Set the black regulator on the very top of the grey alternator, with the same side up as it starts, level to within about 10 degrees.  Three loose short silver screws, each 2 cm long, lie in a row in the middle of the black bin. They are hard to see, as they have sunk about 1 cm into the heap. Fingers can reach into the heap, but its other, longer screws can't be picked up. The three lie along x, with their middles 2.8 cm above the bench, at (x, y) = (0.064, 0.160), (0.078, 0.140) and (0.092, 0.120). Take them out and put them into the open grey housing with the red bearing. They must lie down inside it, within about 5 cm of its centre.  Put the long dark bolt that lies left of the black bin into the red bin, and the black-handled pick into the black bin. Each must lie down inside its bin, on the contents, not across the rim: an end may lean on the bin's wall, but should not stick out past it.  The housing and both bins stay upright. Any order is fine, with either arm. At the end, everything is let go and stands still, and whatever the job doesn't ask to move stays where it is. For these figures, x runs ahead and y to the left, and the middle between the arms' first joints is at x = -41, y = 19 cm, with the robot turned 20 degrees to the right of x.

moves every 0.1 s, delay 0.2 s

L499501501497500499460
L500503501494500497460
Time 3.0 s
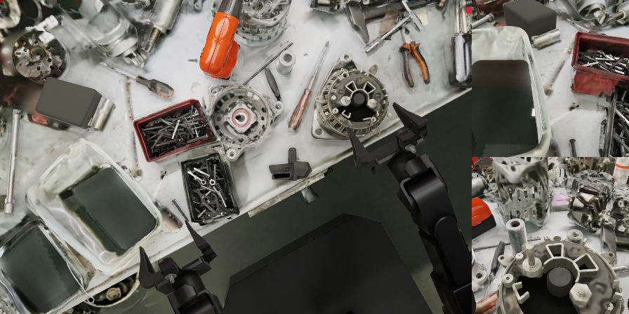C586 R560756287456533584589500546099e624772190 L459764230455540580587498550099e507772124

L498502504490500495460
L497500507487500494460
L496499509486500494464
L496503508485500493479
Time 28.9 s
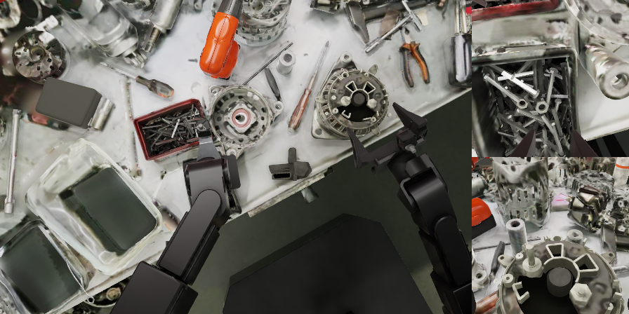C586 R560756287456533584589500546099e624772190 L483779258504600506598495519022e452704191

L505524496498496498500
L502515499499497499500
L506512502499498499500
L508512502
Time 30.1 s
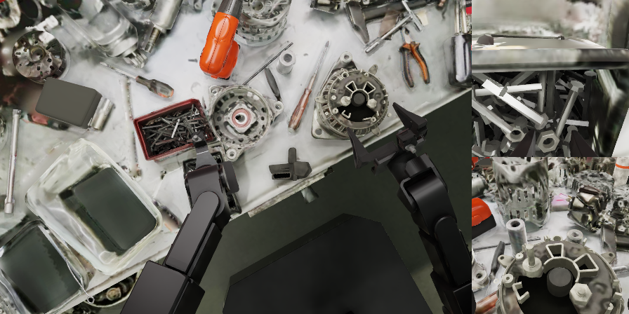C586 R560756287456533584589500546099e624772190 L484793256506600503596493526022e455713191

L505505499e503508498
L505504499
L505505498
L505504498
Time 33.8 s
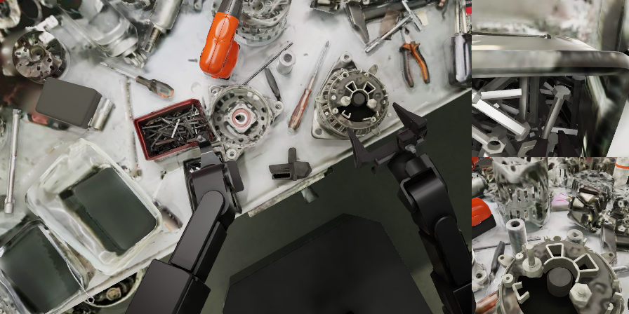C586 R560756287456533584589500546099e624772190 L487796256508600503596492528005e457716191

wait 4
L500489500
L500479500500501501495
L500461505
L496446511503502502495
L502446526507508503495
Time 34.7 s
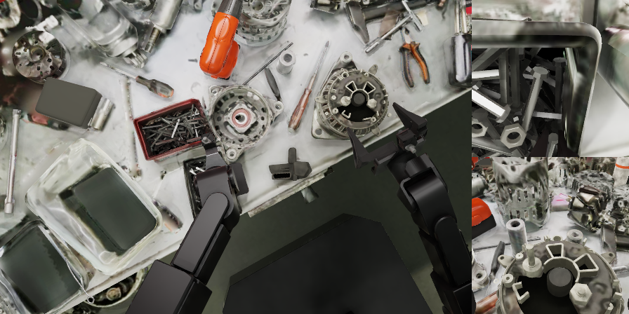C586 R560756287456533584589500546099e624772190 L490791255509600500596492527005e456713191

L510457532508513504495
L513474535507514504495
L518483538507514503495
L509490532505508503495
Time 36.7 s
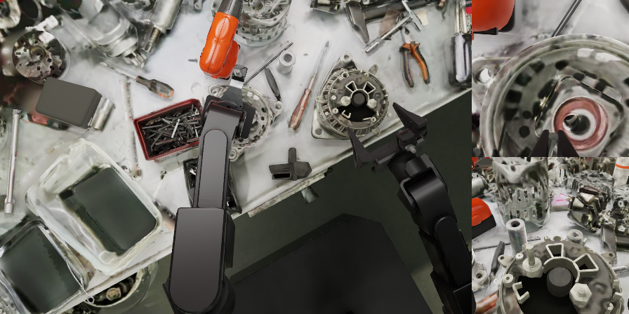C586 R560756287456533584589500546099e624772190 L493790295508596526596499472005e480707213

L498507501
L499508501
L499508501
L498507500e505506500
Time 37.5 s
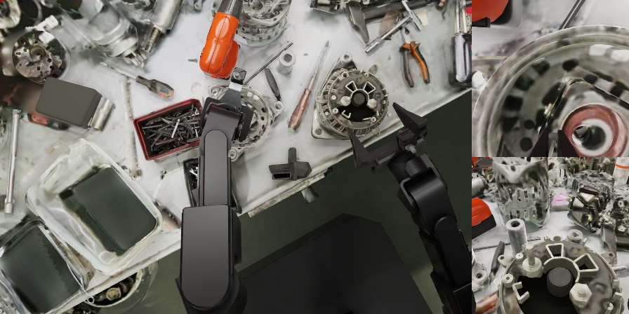C586 R560756287456533584589500546099e624772190 L492795294507596527596501471005e484710214

L500498502
L500498502
L500498502
L500498502
hold
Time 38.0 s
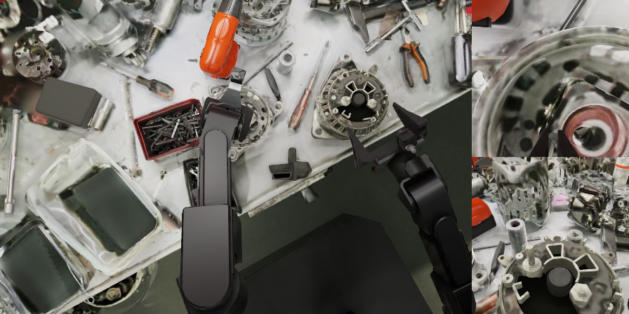C586 R560756287456533584589500546099e624772190 L492794295507596527596501471005e484710214

hold
hold
L502500498
L505500496
L506499495
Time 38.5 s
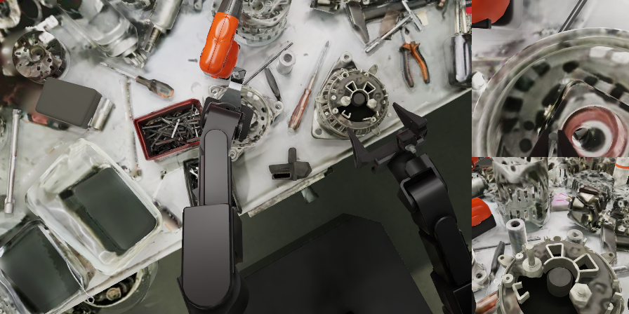C586 R560756287456533584589500546099e624772190 L492794295506596526596501472005e484710214

L504499496
L493502496
L491502496
L492502497
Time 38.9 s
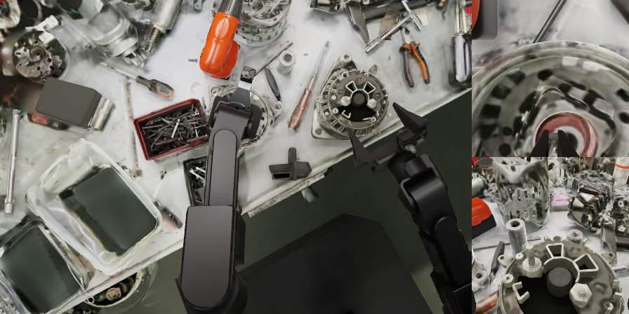C586 R560756287456533584589500546099e624772190 L496793295508596527595501470005e484710214

L492502497
L494502497
L497502498
hold
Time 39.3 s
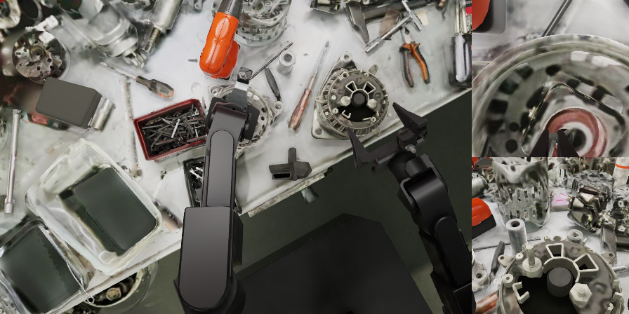C586 R560756287456533584589500546099e624772190 L494793294507596527596501471005e483710213

L502501499
hold
hold
hold
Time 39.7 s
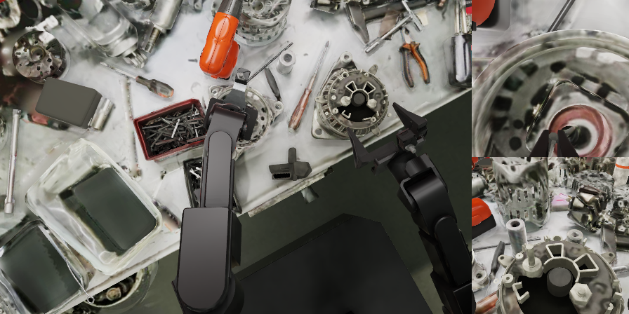C586 R560756287456533584589500546099e624772190 L495794294507596527596501471005e482710213

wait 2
L499500500501500500520
L499499500501500500520
L499497499500500500516
L500494500
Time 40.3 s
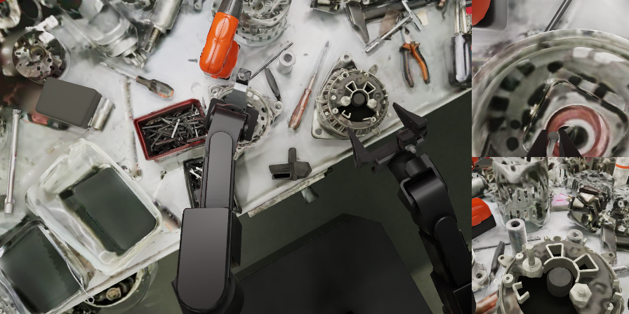C586 R560756287456533584589500546099e624772190 L494794294507596527596501471022e482711213

L501484501
L500476503500500500500
L499464497500497500500
L496451495500493501500
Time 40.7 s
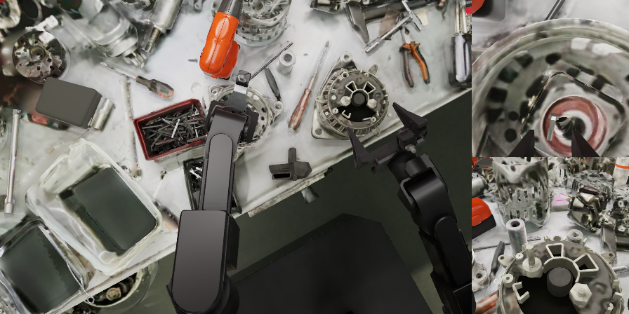C586 R560756287456533584589500546099e624772190 L495793291508597524596499472023e477709211

L497448484499491500509
L498454476497487500509
L502470470496488499505
L501480469497489499500e478501480
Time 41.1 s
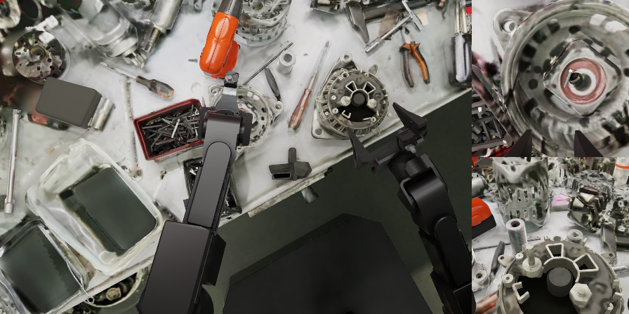C586 R560756287456533584589500546099e624772190 L490776282501598518600500494031e466705204

L500488478498493500500e485502486
L498495478498492499500
L497505469495488499500
L499506473496492498500
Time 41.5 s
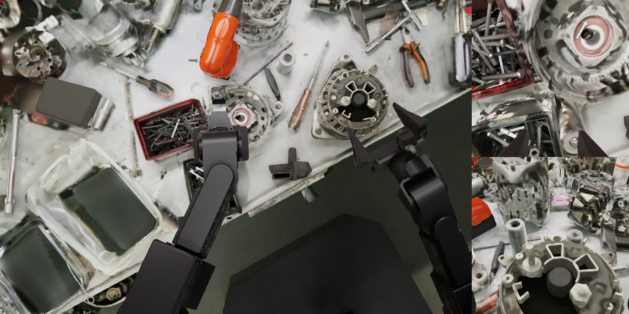C586 R560756287456533584589500546099e624772190 L487771275498599515600501509031e459705198

L497507474497493499500
L496507472496489499500
L498506479497494499500e492497492
L497510480497493498500e494498493
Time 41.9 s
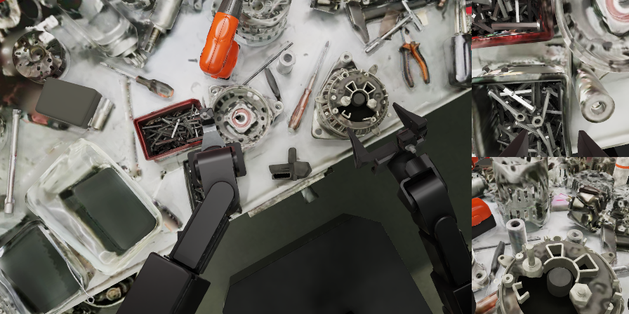C586 R560756287456533584589500546099e624772190 L485774263497600508597501524031e455707194

L493511478496489501500
L493514480497491500500
L496519483498495500500
L501525487498497499500
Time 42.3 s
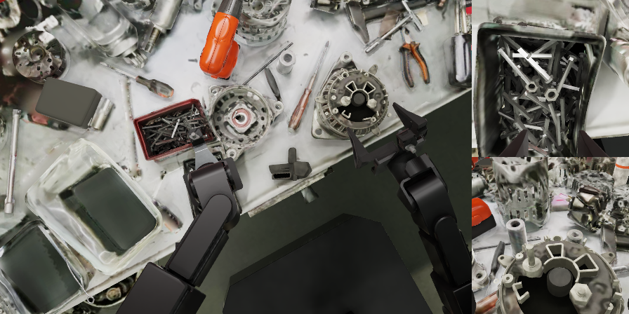C586 R560756287456533584589500546099e624772190 L482779255498600502593501537031e453709190

L501523493
L499513498
L497511501
L498511503
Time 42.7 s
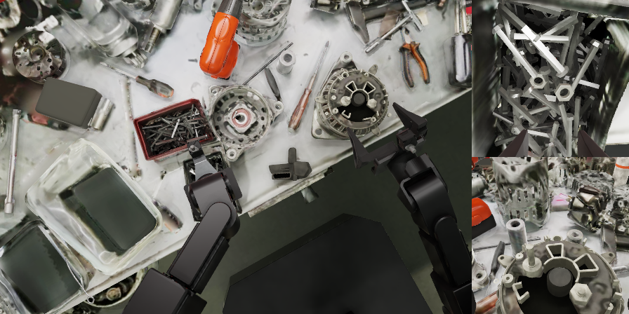C586 R560756287456533584589500546099e624772190 L483788250499600500592501538031e453714188

L499513502
L500512501499498500500
L499508502
L502507504
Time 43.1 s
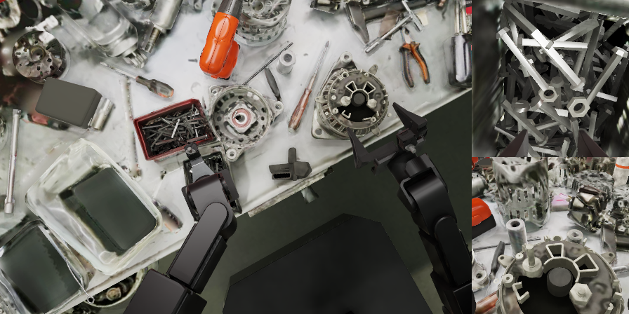C586 R560756287456533584589500546099e624772190 L481792250499600500592501540031e454716187

L505506504
L506507504
L506507504
L505506504
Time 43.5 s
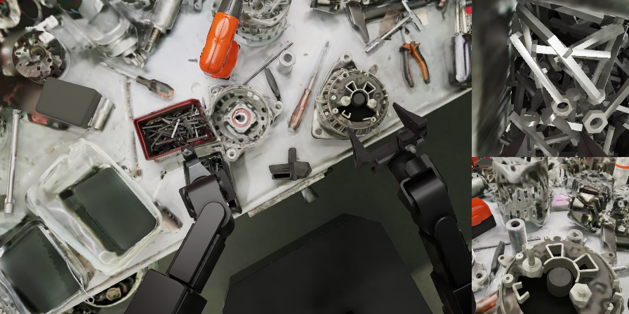C586 R560756287456533584589500546099e624772190 L480795250498600500591502541031e454717187

L505503504
L505500505
L505500504
L505500505
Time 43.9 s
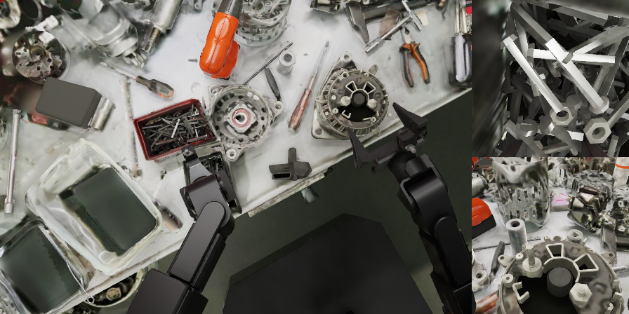C586 R560756287456533584589500546099e624772190 L480796250498600500591502541031e455718187

L505500504
L504500502
L503500501
hold
hold
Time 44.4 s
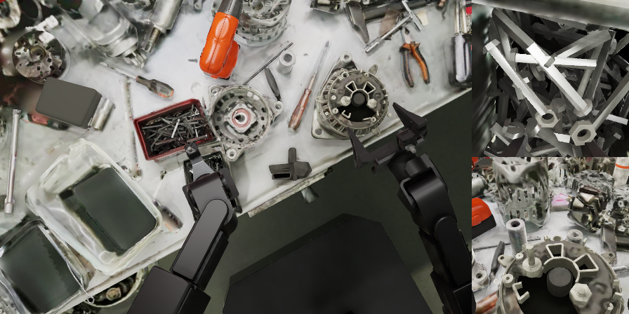C586 R560756287456533584589500546099e624772190 L482796251499600500591501540031e455718188

L498500499
L498500499
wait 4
L500500500500499500469
L500500500500500500469
L500500500500500500482
L500500500500500500495
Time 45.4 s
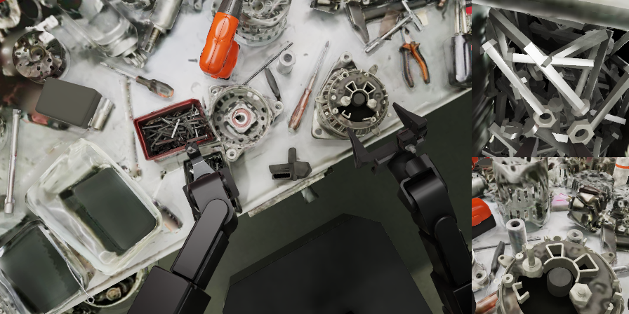C586 R560756287456533584589500546099e624772190 L482796251499600500591501541005e456718188

L500500500500500500495
L499500500500500500495
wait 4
L500491500
L500482500501501500495
L506466507504504499495
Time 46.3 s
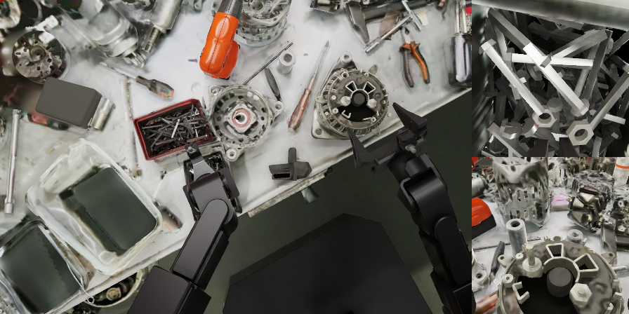C586 R560756287456533584589500546099e624772190 L482796251499600500591501541005e455717188

L507452512506506499495
L514451524509508499495
L524459532510510498495
L529474532508510497495
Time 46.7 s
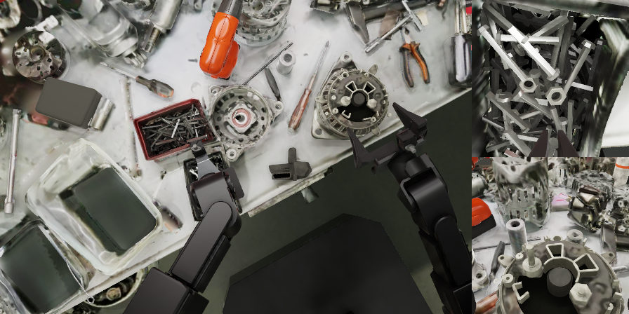C586 R560756287456533584589500546099e624772190 L486783254501600505594498535005e454713189

L531481534507509497495
L523485529505506498495
L514491530505504499495
L512495535506505498495
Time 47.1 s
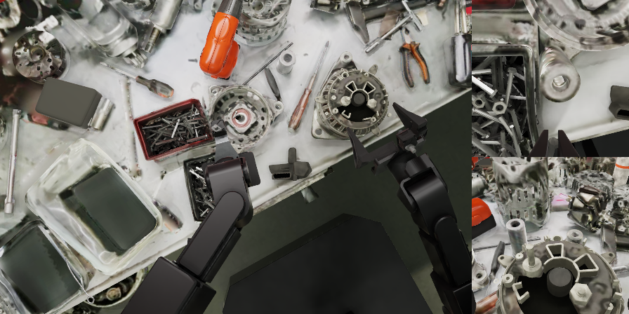C586 R560756287456533584589500546099e624772190 L496777264506599512597491522005e457710195

L511496528505504498495
L508500528504503498495
L506505533505504498495
L505510536505503498495
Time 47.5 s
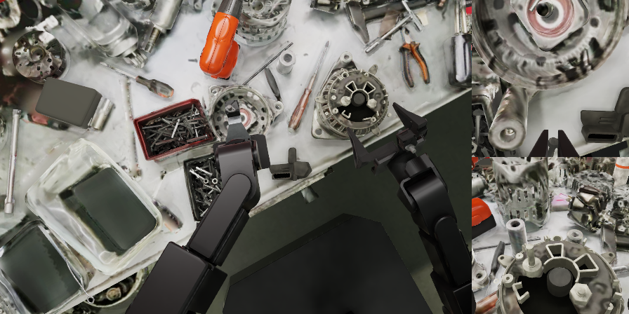C586 R560756287456533584589500546099e624772190 L501777274510598518598487514005e463711200

L506513532504504498495
L501514528503503498495
L499515526503502498495
L499516521503501498495
